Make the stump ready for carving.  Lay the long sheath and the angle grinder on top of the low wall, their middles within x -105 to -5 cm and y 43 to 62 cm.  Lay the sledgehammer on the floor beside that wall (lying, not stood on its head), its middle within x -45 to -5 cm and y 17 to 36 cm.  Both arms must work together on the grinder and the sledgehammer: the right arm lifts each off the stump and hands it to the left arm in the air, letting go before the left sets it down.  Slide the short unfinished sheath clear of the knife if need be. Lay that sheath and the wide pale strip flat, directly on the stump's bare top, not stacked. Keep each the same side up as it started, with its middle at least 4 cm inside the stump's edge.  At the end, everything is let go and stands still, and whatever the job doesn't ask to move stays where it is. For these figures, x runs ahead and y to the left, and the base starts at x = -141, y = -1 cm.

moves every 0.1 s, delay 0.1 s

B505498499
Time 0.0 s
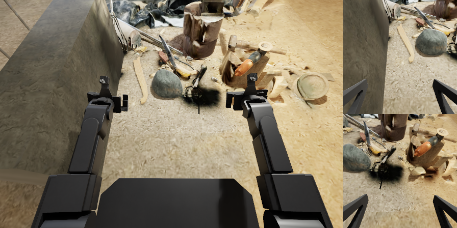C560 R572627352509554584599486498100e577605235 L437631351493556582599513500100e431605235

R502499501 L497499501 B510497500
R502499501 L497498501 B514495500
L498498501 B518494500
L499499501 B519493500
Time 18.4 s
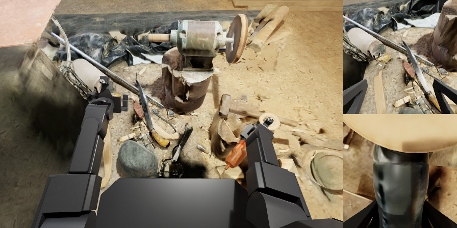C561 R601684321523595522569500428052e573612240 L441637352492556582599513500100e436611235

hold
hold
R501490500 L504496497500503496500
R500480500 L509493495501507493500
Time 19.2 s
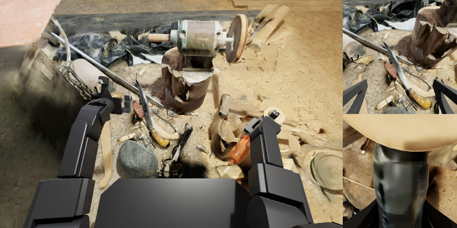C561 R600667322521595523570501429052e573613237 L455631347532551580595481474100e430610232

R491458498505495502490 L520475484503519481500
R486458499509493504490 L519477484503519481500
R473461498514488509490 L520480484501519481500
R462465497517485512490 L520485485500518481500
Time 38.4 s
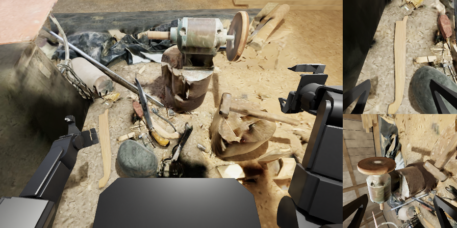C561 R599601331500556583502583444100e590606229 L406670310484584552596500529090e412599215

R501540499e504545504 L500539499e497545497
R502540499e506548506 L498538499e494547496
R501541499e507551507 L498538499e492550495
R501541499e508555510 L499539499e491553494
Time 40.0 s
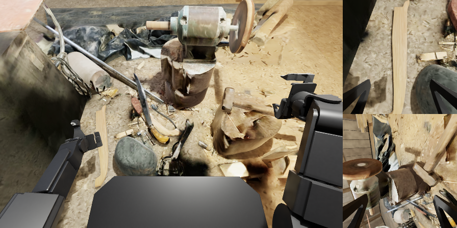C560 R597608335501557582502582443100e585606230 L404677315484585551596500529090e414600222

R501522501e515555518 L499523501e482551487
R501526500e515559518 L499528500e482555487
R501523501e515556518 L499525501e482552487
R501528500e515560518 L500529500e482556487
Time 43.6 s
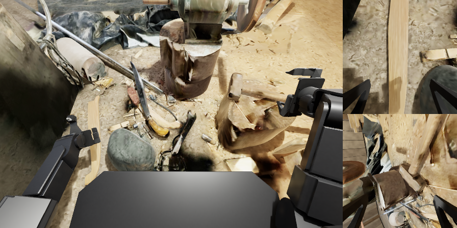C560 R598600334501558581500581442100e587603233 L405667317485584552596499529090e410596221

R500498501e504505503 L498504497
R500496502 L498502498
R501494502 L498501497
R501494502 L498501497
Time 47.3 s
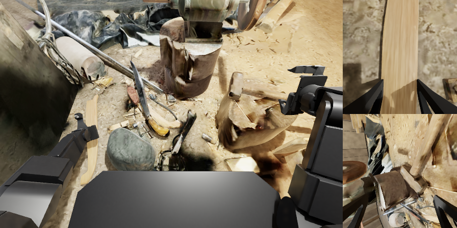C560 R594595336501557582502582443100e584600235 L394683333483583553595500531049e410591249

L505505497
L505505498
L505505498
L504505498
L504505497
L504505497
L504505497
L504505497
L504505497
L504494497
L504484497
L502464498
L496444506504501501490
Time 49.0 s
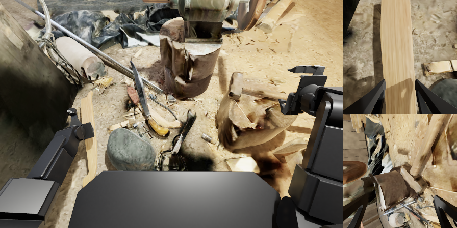C560 R594595336501557582502582443100e584600235 L398656328486581557596499527024e404591228

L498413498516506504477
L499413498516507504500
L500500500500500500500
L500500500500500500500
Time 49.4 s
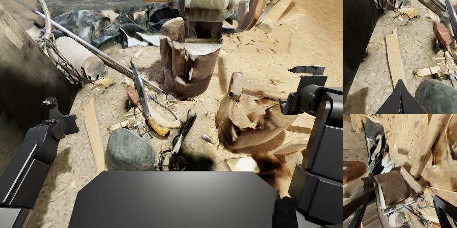C560 R594595337501557582502582443100e584600235 L396634326486572568598498522000e398587217

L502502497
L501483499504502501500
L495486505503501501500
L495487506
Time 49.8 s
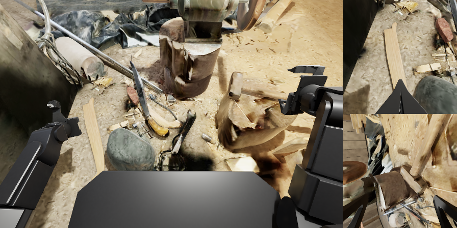C560 R594595336501557582502582443100e584600235 L399639324488575565597497522000e399587217

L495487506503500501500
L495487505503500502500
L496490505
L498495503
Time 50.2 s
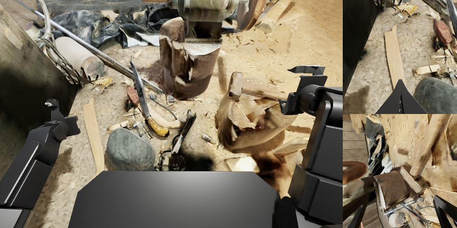C560 R594595336501557582502582443100e584600235 L398637325487574566598497522000e398587217

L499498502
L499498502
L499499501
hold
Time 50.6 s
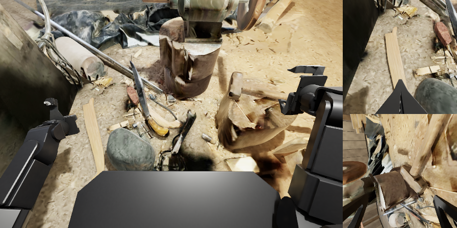C560 R594595336501557582502582443100e584600235 L398636325487574566598497522000e398587217

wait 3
L502501496497497499540
L505501492495494499540
L512503488493490498540
L519508483491487496540
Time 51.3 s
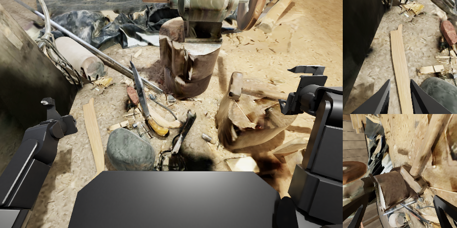C560 R594595336501557582502582443100e584600235 L395635321479578558594501533043e400588217

L523530488494492495540
L519548494496496497530
L509557492494497498514
L506556491495499498500
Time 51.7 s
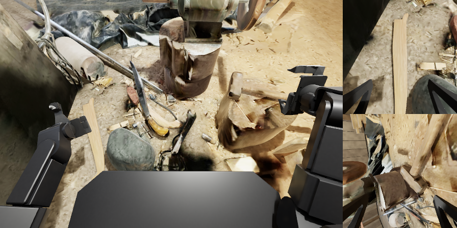C560 R594595336501557582502582443100e584600235 L400646319476581553591500541087e406592218

L504543492496499498500
L505534492496499498500
L507522496
L508515496498500498500
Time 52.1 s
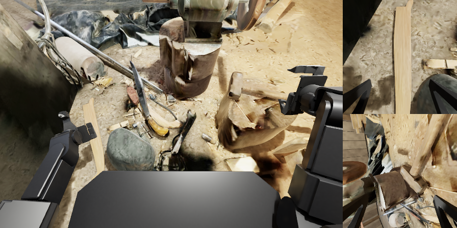C560 R594595336501557582502582443100e584600235 L399655318476582552591501542088e408594220

L508511496
L509510496
L508510496
L508510496
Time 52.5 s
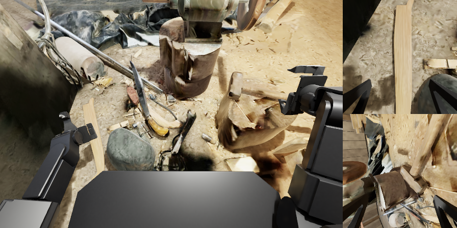C560 R594595336501557582502582443100e584600235 L400656318476582552591500542088e408594220

L506509496
L503506497
L501504498
L501503499
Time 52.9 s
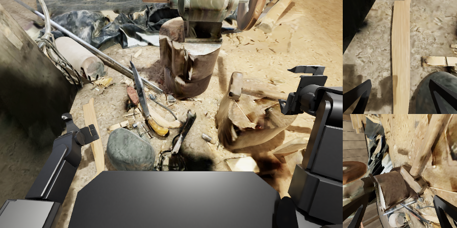C560 R594595336501557582502582443100e584600235 L401657318477583551591500542088e409594220

L501503499
L501502499
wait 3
L500512502499500499500
L501524503497499499500
L498532506496499499500
L497533511
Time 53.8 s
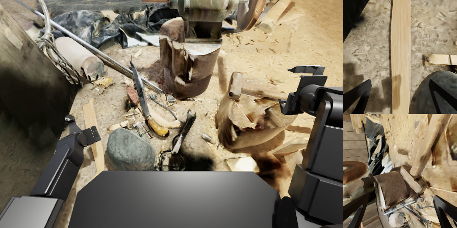C560 R594595336501557582502582443100e584600235 L402666320479584550591499541088e411595225

L492528510
L493524507497498500500
L496514504
L499506502
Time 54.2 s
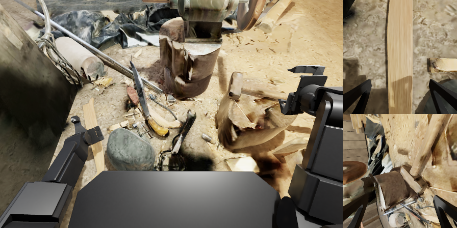C560 R594595336501557582502582443100e584600235 L400673322478585548591500542088e412596230

hold
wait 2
Re500501499 Le496499501
Re500501499 Le492497503
Re500501499 L496499501e489495504
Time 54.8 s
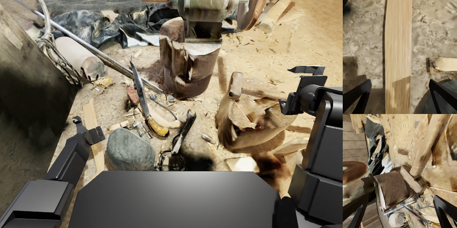C560 R594595336501557582502582443100e584600235 L403674322480586548591498542088e412596233

L491505508
L487511513
L490520513
L494525508
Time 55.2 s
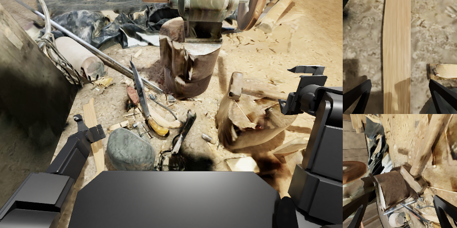C560 R594595336501557582502582443100e584600235 L399676328478584550591499541088e411594238

L494524502
L499522500
L502519500
L503516500
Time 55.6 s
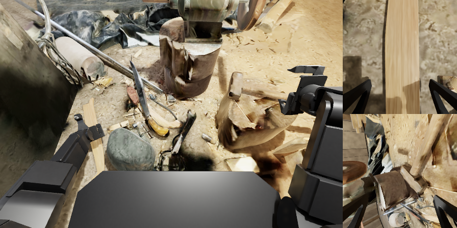C560 R594595336501557582502582443100e584600235 L396683330478584549591500542088e412593247

L502510499499499499475
L503507498499499499475
L504506499500499499460
L504505500500500499460
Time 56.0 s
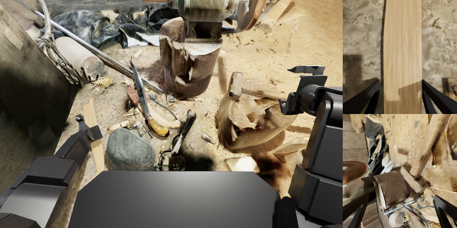C560 R594595336501557582502582443100e584600235 L396684330478585548591500542049e412593249

L503504499500500499460
L503504498500499500460
L503504498500499500460
L504504498
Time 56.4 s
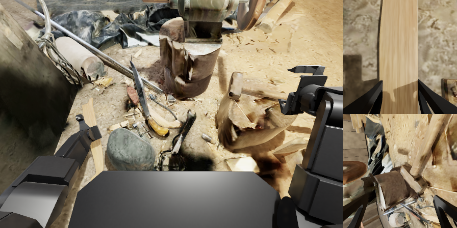C560 R594595336501557582502582443100e584600235 L396684331478585549591500542048e413593250

L503504497
L502504497
L502503499
L502503499
L502504498
L502504498
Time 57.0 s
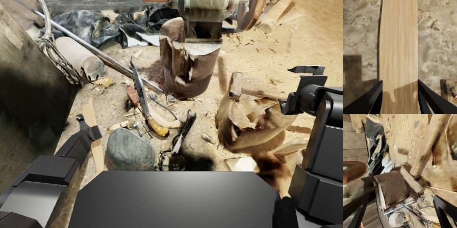C560 R594595336501557582502582443100e584600235 L396684331477584549591500542048e413593249

L502503498
L502503498
L502503499
L502503499
L502503499
L502503499
L502492499
L502482498
L501462500
L496444505504502501490
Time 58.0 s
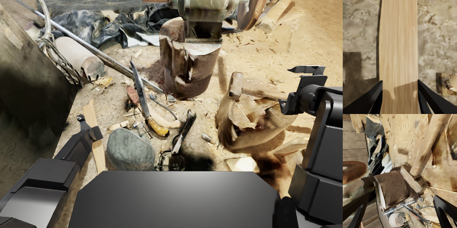C560 R594595336501557582502582443100e584600235 L400682327480588543590500543048e411593243

L491424513510505503490
L487412515514507505490
L490407514517509506490
L495408510517510506490
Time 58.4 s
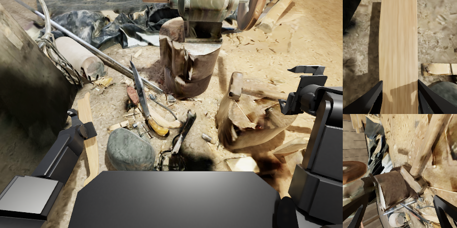C560 R594595336501557582502582443100e584600235 L399657327482583553593497537048e404591230

L496410504516510506490
L496409504517510506490
L495407505516510506490e478481475
L496408505515510506490e480481480
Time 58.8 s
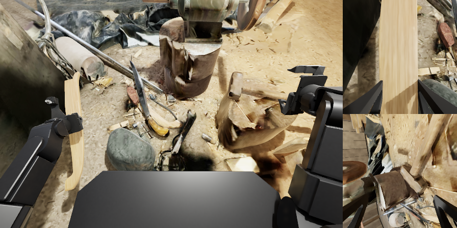C560 R594595336501557582502582443100e584600235 L399629325486574566597496525048e395584218

L494408507516507506490
L493409507514507506490
L492410510513506506490
L490410511512504506490
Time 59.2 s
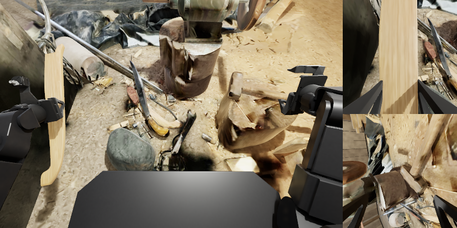C560 R594595336501557582502582443100e584600235 L396601326489564576598497517048e388577215

L489412513510502505490
L488408518511502505490
L485407521511500505490
L483411520509498505490
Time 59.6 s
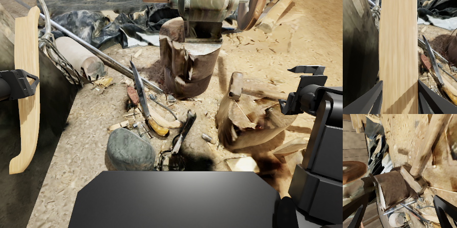C560 R594595336501557582502582443100e584600235 L391570333488559580598497517048e380568224

L482414521508498505490
L478416520507497505490e482470537
L466426517502496503490e480462531
L453437514499494501490
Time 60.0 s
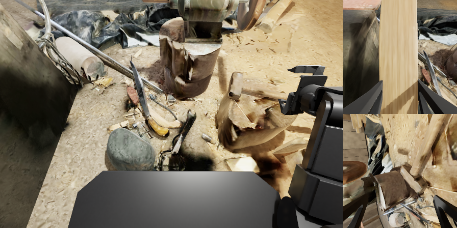C560 R594595336501557582502582443100e584600235 L385545340487556582598496519048e374558234

L434454506494492502490
L427469500491492499490
L420489492488490498490e481449490
L420500489487491497490e484451488
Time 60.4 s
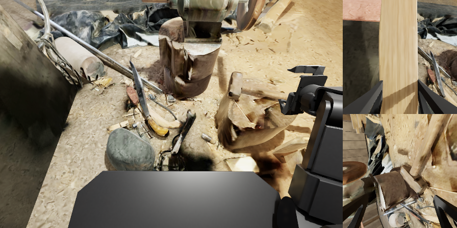C560 R594595336501557582502582443100e584600235 L362536342485567573597495525048e367542239

L418508484484491499490
L421507485486491497490
L430508486488492497490
L437510485490492497490
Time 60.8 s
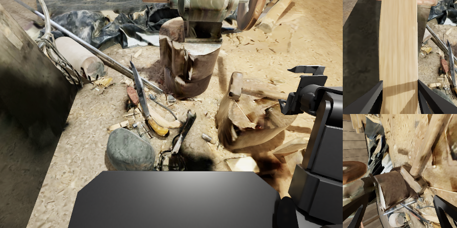C560 R594595336501557582502582443100e584600235 L335542339483582555595499531048e364530239

L458518488495493498490e498486503
L476526492498495499490e498492495
L490526492496499503490
L492516493
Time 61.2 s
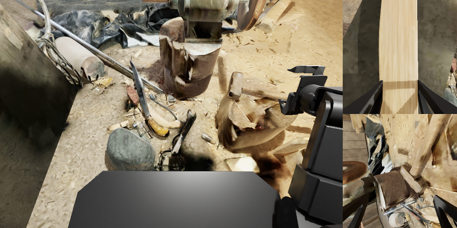C560 R594595336501557582502582443100e584600235 L325553337483586549594499535048e364527242

L495507495
L495502496
L496500496
L497499496
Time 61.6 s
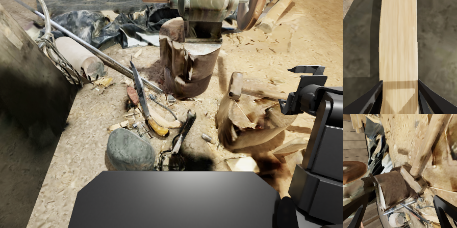C560 R594595336501557582502582443100e584600235 L324556337482585550593498536048e364528241

L497499496
L497499496
L497499496
L498498497
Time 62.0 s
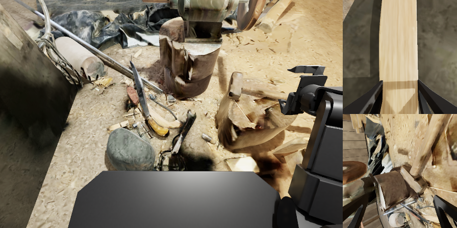C560 R594595336501557582501582443100e584600235 L324556336482585550593499536048e364528241

L499498498
L499498499
L499499499
hold
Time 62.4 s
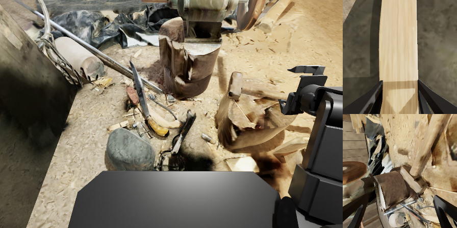C560 R594595336501557582502582443100e584600235 L324556336481585550593500536048e364528240

hold
L499499500500500500533
L499499500500500500533
L499499501501500500529
L500499501501500500509
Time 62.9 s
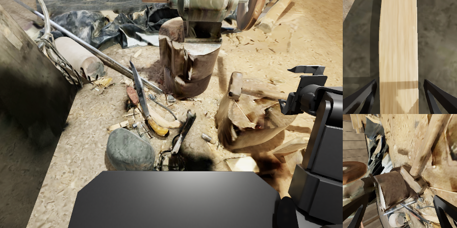C560 R594595336501557582502582443100e584600235 L324556335481585549593500536079e364528240

hold
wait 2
L501490498
L502481495
L510465494
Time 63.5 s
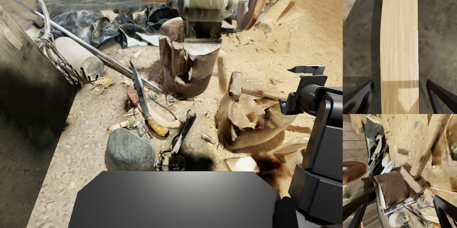C560 R594595336501557582502582443100e584600235 L324552333481586547593500538080e364526239

L519457495
L543468504503502501500
L563486512502502501500e498492492
L578504515499506502500e500497499
